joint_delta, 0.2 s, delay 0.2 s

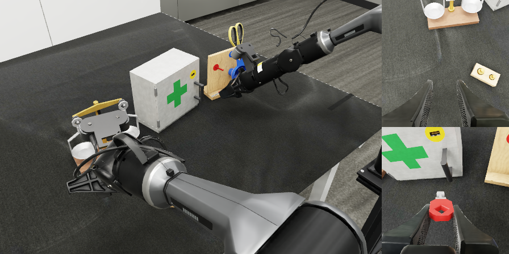R joints 24 98 -56 10 1 4, 435 -160 118, 69 29 -66, 19 -96 -22, 28. L joints 9 61 -39 -24 36 37, 288 295 199, 61 -19 -77, -29 -96 0, 29. Camera -143 470 685, 59 -50 -64, -65 -76 -1

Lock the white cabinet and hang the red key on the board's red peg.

R458560362313769709489 L500500500500500500501
